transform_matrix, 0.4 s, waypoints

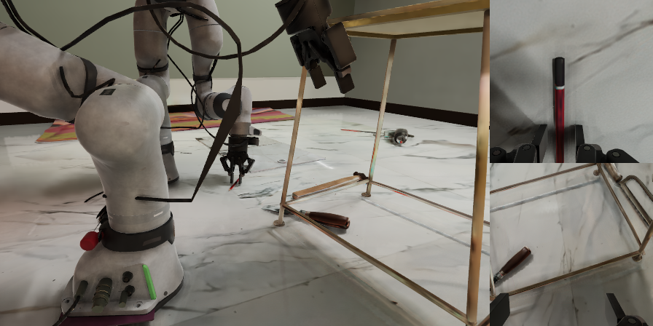R 352 -358 395, 47 2 -88, 0 -100 -3, 88. L 286 203 14, -10 -18 -98, 87 -49 0, 29. Camera 82 -837 431, 21 93 -31, 97 -22 0
right matrix: 0.881 0.004 0.474 0.352 -0.009 -1.000 0.024 -0.358 0.474 -0.025 -0.880 0.395; gripper: 0.088
left matrix: 0.477 0.874 -0.097 0.286 0.854 -0.486 -0.184 0.203 -0.209 0.005 -0.978 0.014; gripper: 0.029

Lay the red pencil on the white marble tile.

left matrix: 0.482 0.870 -0.103 0.285 0.851 -0.493 -0.181 0.203 -0.208 0.000 -0.978 0.015; gripper: 0.000
